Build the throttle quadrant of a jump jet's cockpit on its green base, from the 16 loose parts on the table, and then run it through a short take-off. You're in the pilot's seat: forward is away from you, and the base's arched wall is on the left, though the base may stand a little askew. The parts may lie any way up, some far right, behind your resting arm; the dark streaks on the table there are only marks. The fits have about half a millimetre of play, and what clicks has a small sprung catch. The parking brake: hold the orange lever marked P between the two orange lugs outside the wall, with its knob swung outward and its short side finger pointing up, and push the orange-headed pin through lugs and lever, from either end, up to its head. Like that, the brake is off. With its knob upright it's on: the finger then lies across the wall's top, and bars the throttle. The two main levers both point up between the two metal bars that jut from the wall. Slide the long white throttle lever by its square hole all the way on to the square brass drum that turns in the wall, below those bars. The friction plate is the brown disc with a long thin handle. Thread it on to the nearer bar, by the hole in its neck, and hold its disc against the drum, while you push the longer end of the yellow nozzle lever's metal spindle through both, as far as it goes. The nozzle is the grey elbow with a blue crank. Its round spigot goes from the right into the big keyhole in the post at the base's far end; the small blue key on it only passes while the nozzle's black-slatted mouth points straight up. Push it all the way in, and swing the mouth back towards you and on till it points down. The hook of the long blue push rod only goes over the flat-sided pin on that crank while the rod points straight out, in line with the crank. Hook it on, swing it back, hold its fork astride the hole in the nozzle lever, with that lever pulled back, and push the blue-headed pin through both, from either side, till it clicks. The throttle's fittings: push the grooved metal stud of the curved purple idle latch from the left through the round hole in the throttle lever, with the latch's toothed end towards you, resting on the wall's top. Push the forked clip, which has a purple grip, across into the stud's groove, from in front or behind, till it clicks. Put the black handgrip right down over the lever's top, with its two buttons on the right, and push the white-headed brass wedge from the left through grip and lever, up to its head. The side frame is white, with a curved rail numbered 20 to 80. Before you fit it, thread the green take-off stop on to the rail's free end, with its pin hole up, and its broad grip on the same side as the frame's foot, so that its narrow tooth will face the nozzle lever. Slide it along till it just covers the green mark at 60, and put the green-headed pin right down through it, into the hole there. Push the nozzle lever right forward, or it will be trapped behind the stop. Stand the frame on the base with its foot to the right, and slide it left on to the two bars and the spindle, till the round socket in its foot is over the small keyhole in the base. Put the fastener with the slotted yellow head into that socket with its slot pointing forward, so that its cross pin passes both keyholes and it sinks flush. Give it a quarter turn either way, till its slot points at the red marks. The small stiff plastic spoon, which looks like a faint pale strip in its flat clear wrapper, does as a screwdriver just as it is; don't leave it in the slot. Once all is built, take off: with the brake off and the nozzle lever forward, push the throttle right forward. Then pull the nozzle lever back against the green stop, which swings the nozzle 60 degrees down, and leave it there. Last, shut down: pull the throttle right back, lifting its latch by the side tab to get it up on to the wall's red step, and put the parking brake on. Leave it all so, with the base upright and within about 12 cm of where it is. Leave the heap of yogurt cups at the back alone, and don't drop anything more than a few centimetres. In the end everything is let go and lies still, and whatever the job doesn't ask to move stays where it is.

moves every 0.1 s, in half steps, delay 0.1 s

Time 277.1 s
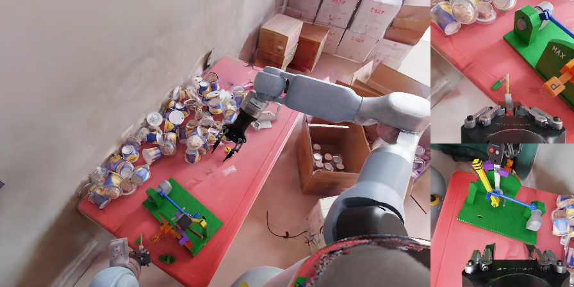C553 R500680369449578463418469548047e620619355 L440705302491585552599505510010e424598187

L534390490520548514491
L537400489516548516491
L549408485509554518491e535442453
L557406484504560522491e537432467
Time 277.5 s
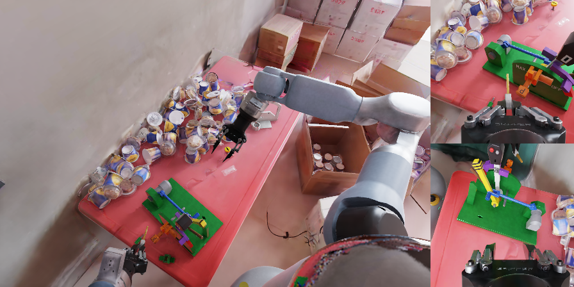C553 R500680369449578463418469548047e620619355 L449684299504578562595517473010e430589173

L560426483497560525491
L559448485495554525491
L546488490494540520491
L534514497494526513491
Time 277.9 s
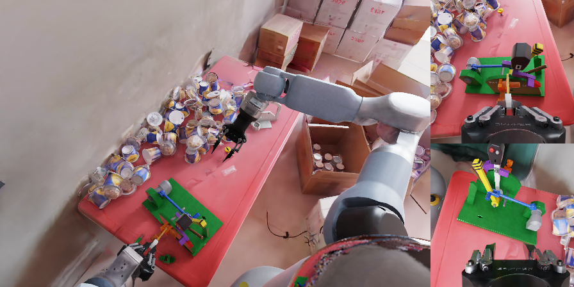C553 R500680369449578463418469548047e620619355 L460674295513582556574530439010e434579173

L520530506494512505491e498480545
L511534515e493488546
L502522511
L502510501
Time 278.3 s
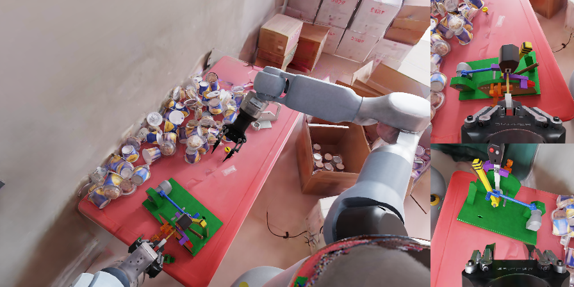C553 R500680369449578463418469548047e620619355 L463679297514583553570530435010e434576180

hold
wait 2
L504502505
L508500510
L507500507
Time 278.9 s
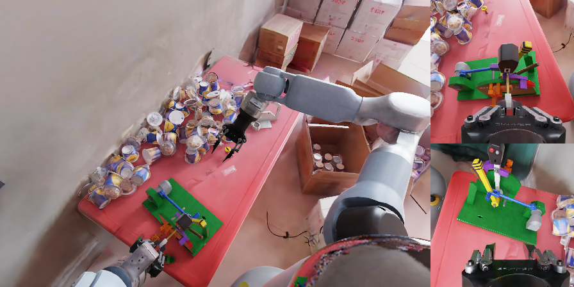C553 R500680369449578463418469548047e620619355 L464679298514583553570530435010e434576181

Le503492509
Le504492505
hold
hold
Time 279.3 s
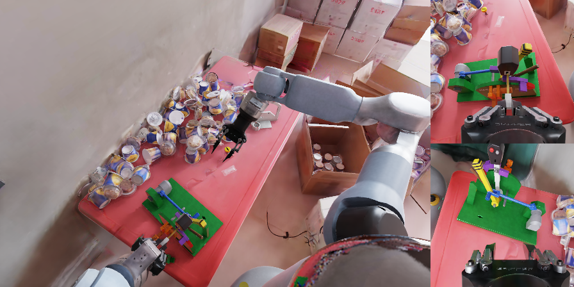C553 R500680369449578463418469548047e620619355 L464680298514583553570530435010e434575183

hold
L504498505
L509498508
L507496507
L507500507
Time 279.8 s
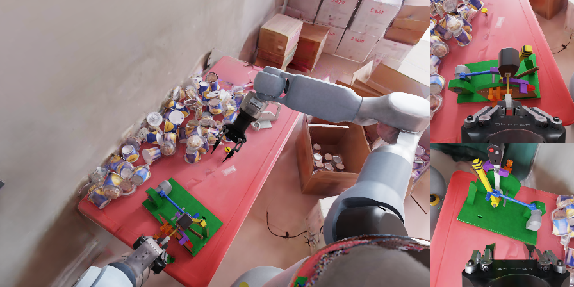C553 R500680369449578463418469548047e620619355 L465679299514583554570530435010e434574184

L508502510e507484522
L507500507e508480520
L505500506
L508502510
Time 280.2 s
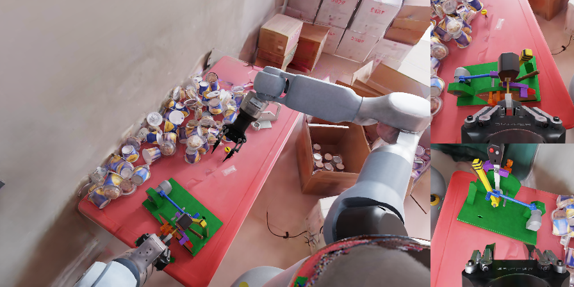C553 R500680369449578463418469548047e620619355 L467679301514583553570530435010e435572187

L506502509
L507500507
L509500508499498502491
L507500507e507486517
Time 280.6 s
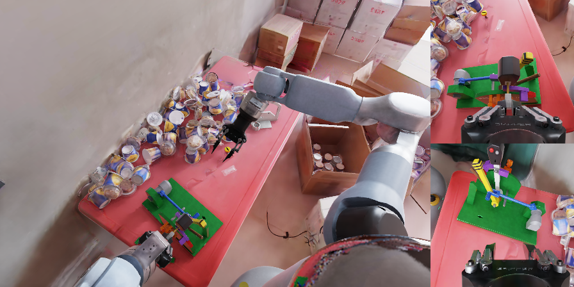C553 R500680369449578463418469548047e620619355 L468679303513583553570530435010e435571190

L509502508e507486517
L508502510
L507500507
L507500507
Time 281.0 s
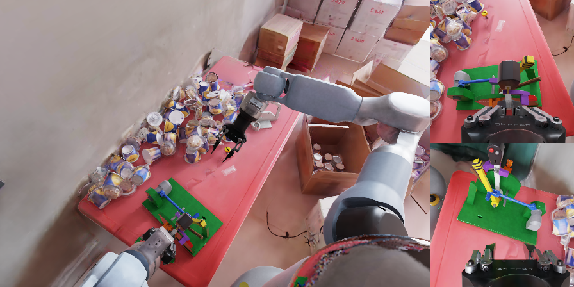C553 R500680369449578463418469548047e620619355 L470679305513584553570530435010e436570193

L508500510
L506500509
L506500509
L509502511e507488517
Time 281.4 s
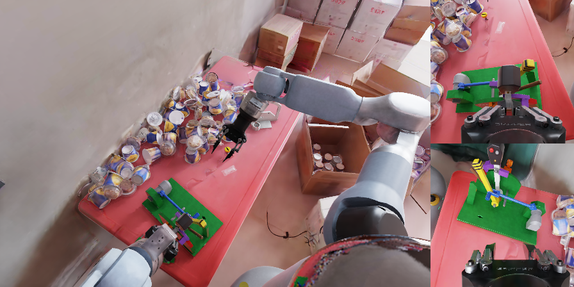C553 R500680369449578463418469548047e620619355 L471680306513584553570530435010e436569195

L507500507e509486516
hold
L500500500
hold
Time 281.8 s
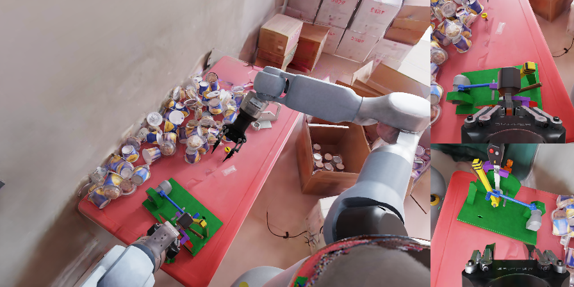C553 R500680369449578463418469548047e620619355 L472680307513584553570530435010e437568197

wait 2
L500500500500500500514
L500500500500500500511
L500500500500500500509
hold
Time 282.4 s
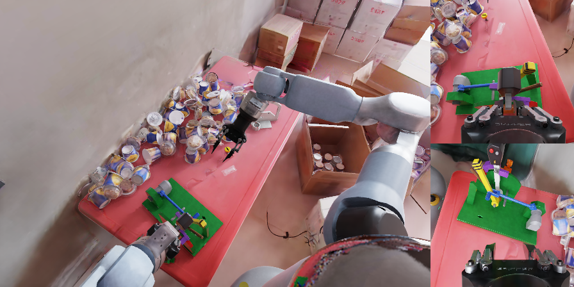C553 R500680369449578463418469548047e620619355 L472680307513584553570530435020e437568197

hold
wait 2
L498484489
L495468479
L492462477
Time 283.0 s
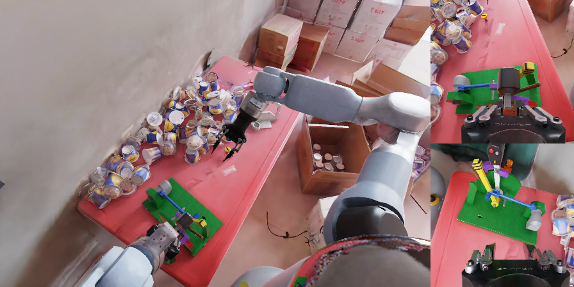C553 R500680369449578463418469548047e620619355 L472677305513584553570530435020e438567194

L493466478
L495482487
L499496494
L501502496
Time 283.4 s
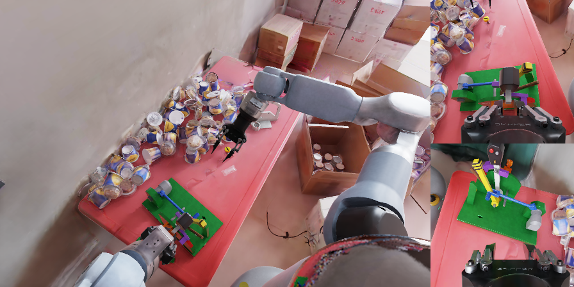C553 R500680369449578463418469548047e620619355 L471672303513584553570530435020e439565188

hold
hold
hold
R499502477500500500460 L482498490501498498500
R497502454500500500460 L465494480504498498500
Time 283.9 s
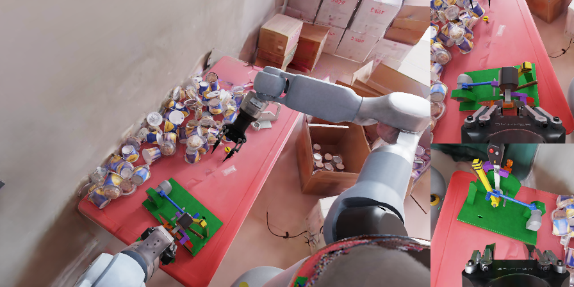C553 R500681368449578464418469548036e621619354 L470672302513583553570530435020e440566185

R499500414500498500464 L440488468508496496500
R498500387502496501484 L421482460511496495500
R499498365501492503500 L418484460511494495500
R500496359499492502500 L427486464509494494500e503546419
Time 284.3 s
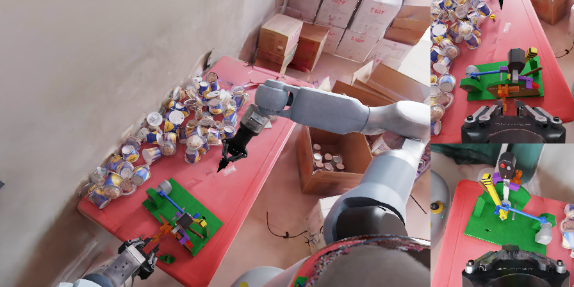C553 R499681348450578463417469547000e626623350 L456670294515579559572532439020e440571171

R500498356500492500500 L448490474508496496500e501540442
R500500356500492500500 L461490485507496497500
R496506361500492500500 L483496493
R493514369500492500500 L493496500
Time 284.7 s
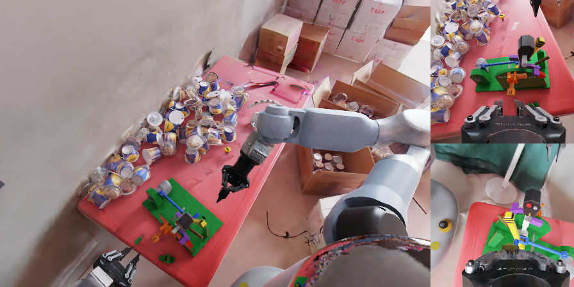C553 R498681321450578462416468544000e627624349 L448668290515577562574533442020e441577162

R489526397500492500500
R484534425498494499500
R482538470
R482536497
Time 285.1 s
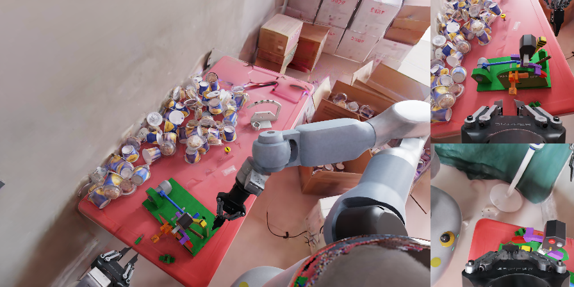C553 R494687306452578460414468541000e622620353 L448668290515577562574533442020e441577161

R483532515
R487526515
R493516510
R498506503
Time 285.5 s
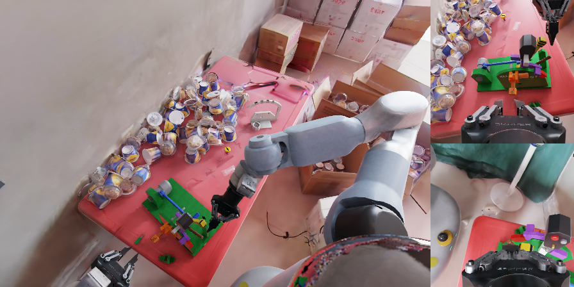C553 R491691309452578460414469541000e617617357 L448668290515577562574533442020e441577161

hold
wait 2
R488488511
R475476522
R463468535
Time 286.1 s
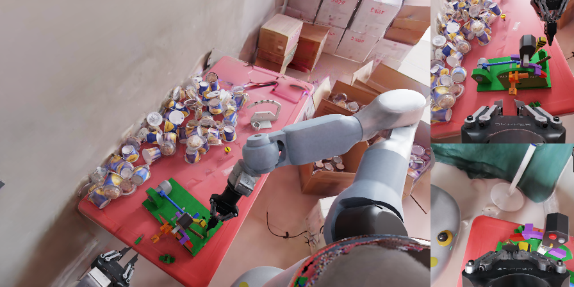C553 R489689310453578459414469541000e615615358 L448668290515577562574533442020e441577161

R461466539
R458468544
R455472544
R454478546
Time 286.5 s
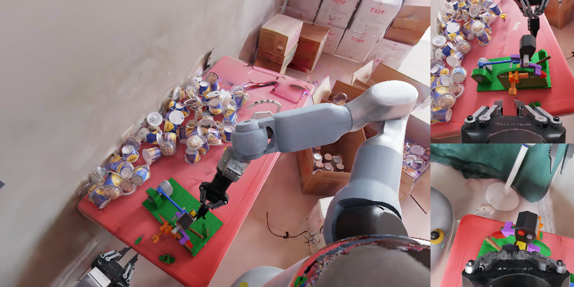C553 R481684318453578459414469541000e608611362 L448668290515577562574533442020e441577161

R453482547
R453490547
R453494547
R454502546
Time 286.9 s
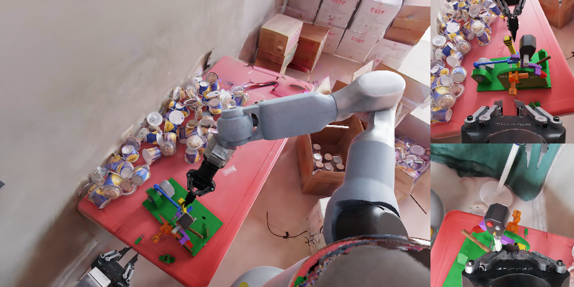C553 R472681326452578459414469541000e599607366 L448668290515577562574533442020e441577161

R453506547
R454512546
R454516546
R463518540
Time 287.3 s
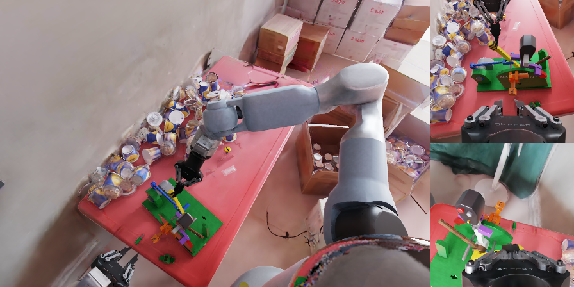C553 R462683334453578459414469540000e589604368 L448668290515577562574533442020e441577161

R470516533
R485510519
R495504507
hold
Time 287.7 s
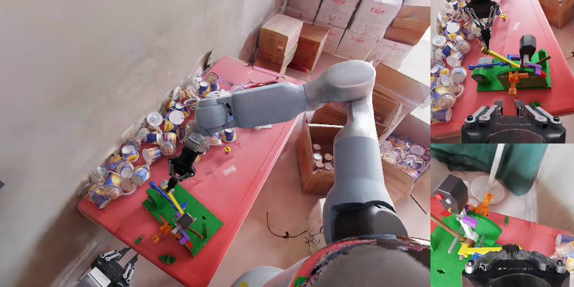C553 R458685339452578460414469541000e584603369 L448668290515577562574533442020e441577161

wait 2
R499502502
R497504505
R495504504
R495504504
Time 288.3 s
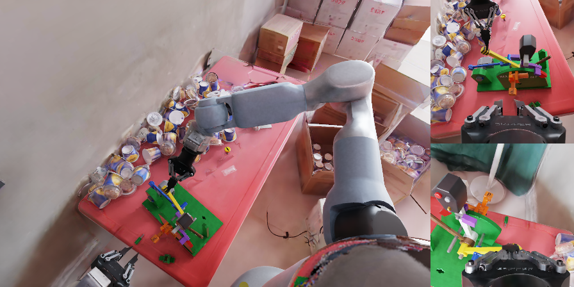C553 R458686339452578460414469541000e584603369 L448668290515577562574533442020e441577161

R494506505
R495506507
R500500500
R500500500
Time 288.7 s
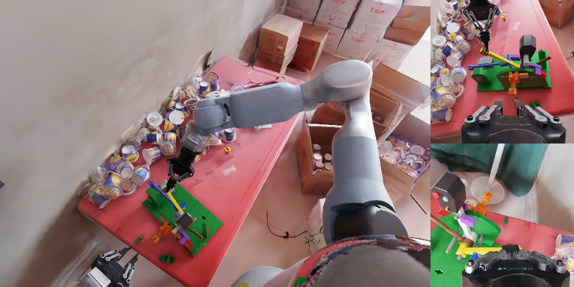C553 R457686339453578459414469541000e583603370 L448668290515577562574533442020e441577161

hold
hold
hold
R509488504
R517478504
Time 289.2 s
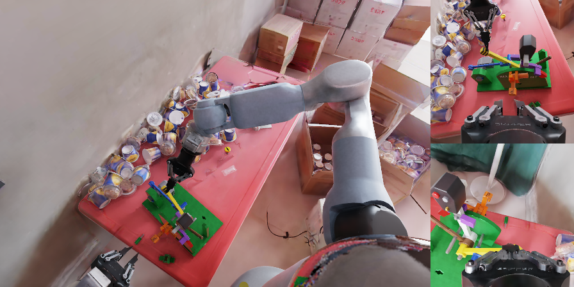C553 R458686339452578460414469541000e584603369 L448668290515577562574533442020e441577161

R519474504
R517474500
R510484500
R503492499
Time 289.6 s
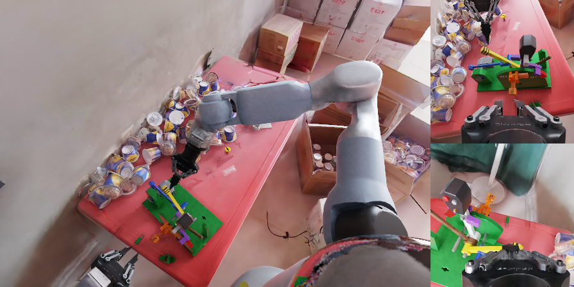C553 R461681340452578460414469541000e588603368 L448668290515577562574533442020e441577161

hold
hold
hold
R520498516 L485492487496508499513
R540498533 L470484477494516498513
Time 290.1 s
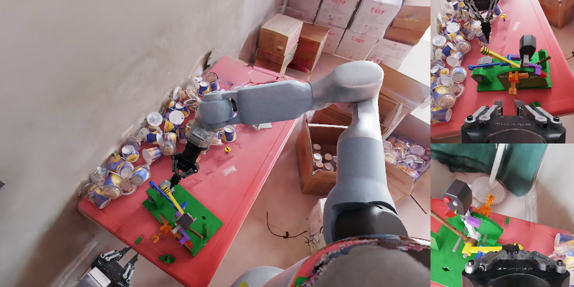C553 R463681340452578460414469541000e591604367 L448667288518578561572531439024e440576163

R571500556500504500500 L452482479490534500509
R591498573500506500500 L450488477484550499500
R604498582499508502500 L459512493481554499500
R604496585499510502500 L471534507480556498500e452512625
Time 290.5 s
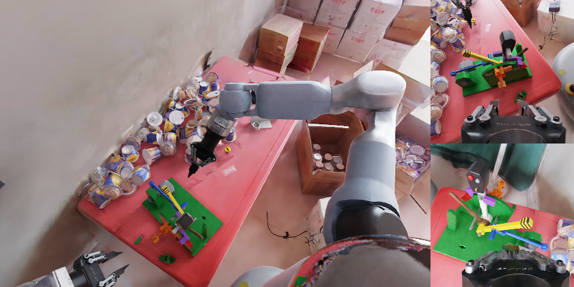C553 R481681354451578461415469543000e606610363 L441665284537582543548523415032e437575174

R593498577499510502500 L496572519478558497500e447536646
R578496566499506502500 L506596533482556497500
R555496548 L520616534482548497500
R537496538 L523622533485538497500
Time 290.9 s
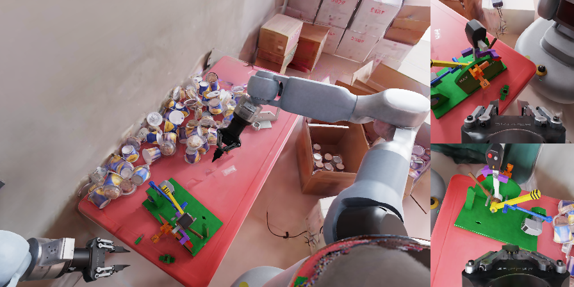C553 R497681367449578462417469547000e618617356 L442683288550586513509509401032e429582202

R517498517 L525612527490528498500
R504498508 L523600523493520500500
L520586521496514499500e491572552
L519582518497510498500e490576542
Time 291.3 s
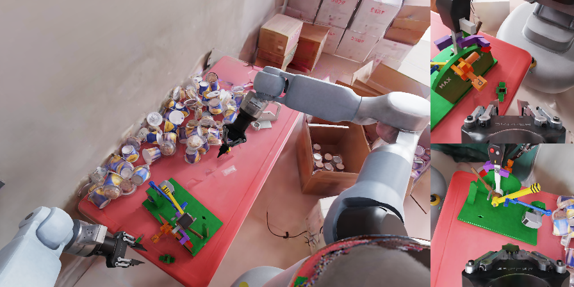C553 R500681369449578463418469548000e620618355 L447703293551586498491503400032e427594221

L519572515497506498500
L519562515497506498500
L513552514498506499500
L510548510e498552513
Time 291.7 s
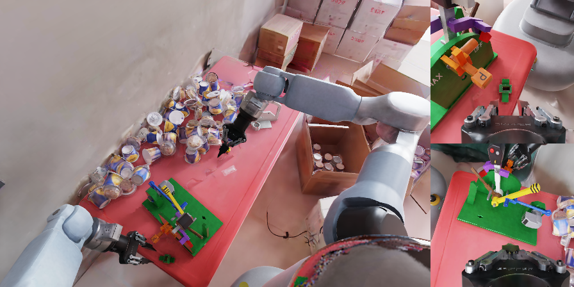C553 R500681369449578463418469547000e620618355 L450716296552585494487502401032e427605227

L507528505e496538499
L506508502
hold
hold
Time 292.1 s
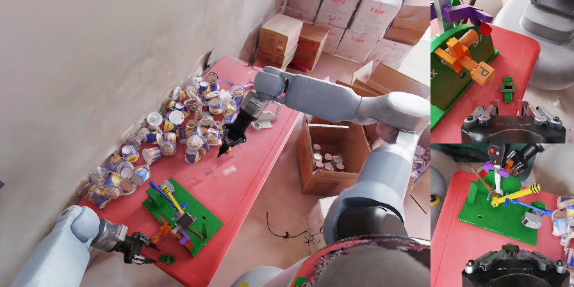C553 R500681369449578463418469547000e620618355 L451719297552585494486502401032e426610228

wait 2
L503506499
L507510500
L507508500
L509510497
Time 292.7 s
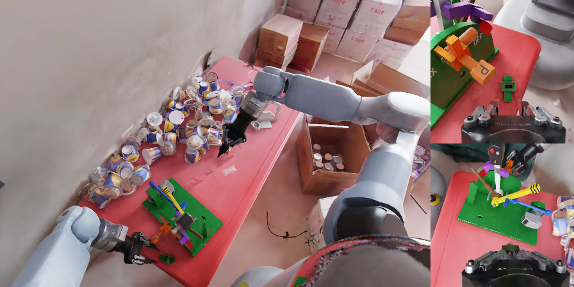C553 R500681369449578463418469547000e620618355 L451720297552585494487502401032e426611228

L509512497e496520495
L509510497e496522492
L512508501
L510512500
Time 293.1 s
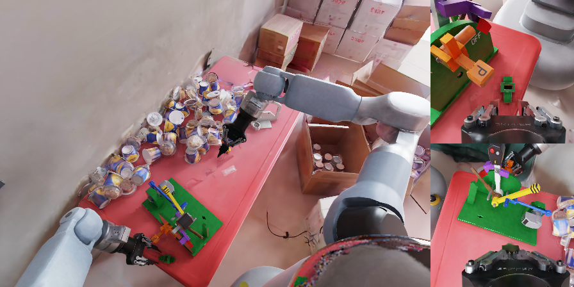C553 R500681369449578463418469547000e620618355 L452722297552585494487501401032e426613227

L508510498
L508510498499502502500
L508512498
L508508498498500499468e498514496
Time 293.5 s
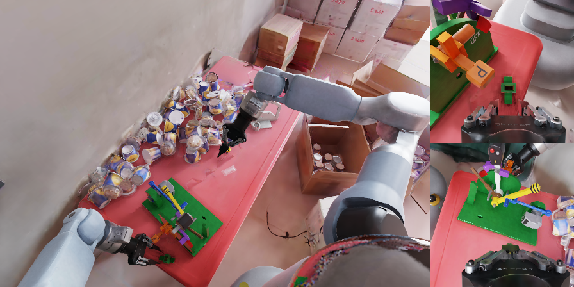C553 R500681369449578463418469547000e620618355 L453724297551586494486501401032e426614227

L504504498498500499468e497514493
L503502502500500500478
L502500501500500500488
L503500499500500500488
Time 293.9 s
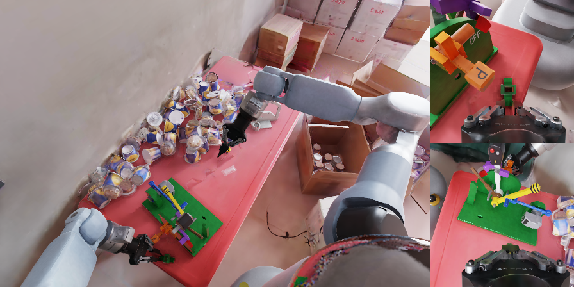C553 R500681369449578463418469547000e620618355 L454724296551586493486501401013e426615227

L503500499500500500488
L503494499
L502488501
L502488501
L502488501
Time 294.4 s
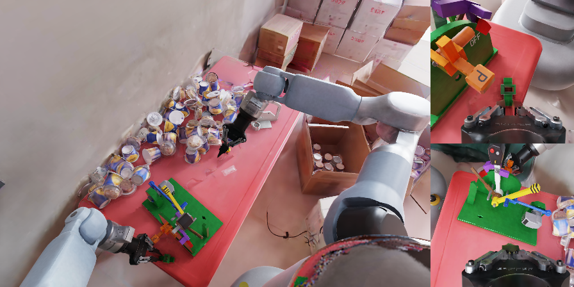C553 R500681369449578463418469547000e620618355 L454723297551586493486501401013e425614227

L503486499
L502486501
L502492501
hold
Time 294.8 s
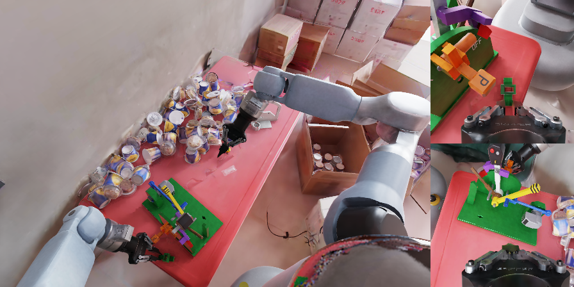C553 R500681369449578463418469547000e620618355 L454721297551586493486501401013e425613226

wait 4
R490482490500502500524 L489484488
R480462484497502501524 L477468477
R463426469495500504519 L460446463
R453404465492502504505 L456434455
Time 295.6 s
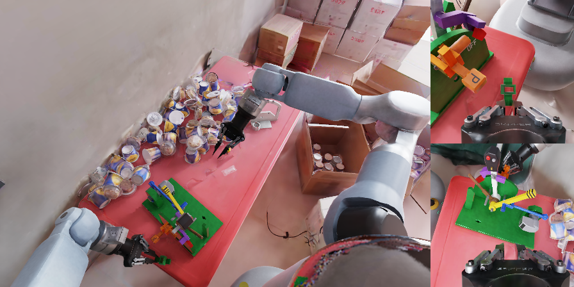C553 R496673366448576462418470549023e618617356 L450715292551586493486500401013e424610221

R445388460491502506500 L460440463
R445384457489504505500 L474452475501500498490
R445384457488504506500 L491444499508490488490
R445386457488502506500 L498430520516480480490
